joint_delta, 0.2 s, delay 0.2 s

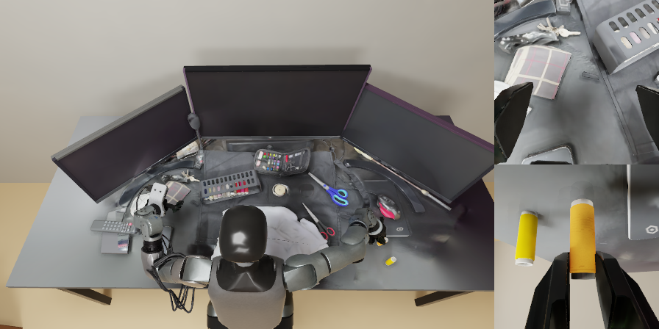R joints -59 -73 82 45 -11 17 61, 198 -499 68, -21 -62 -75, 94 -33 1, 16. L joints -21 55 37 -23 -5 83 -67, 282 298 172, 73 -25 -63, -30 -95 4, 82. Camera -188 -16 1130, 55 4 -83, 5 -100 -1

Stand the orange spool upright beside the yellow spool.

R514552512625491457476484 L500500500500500500500501
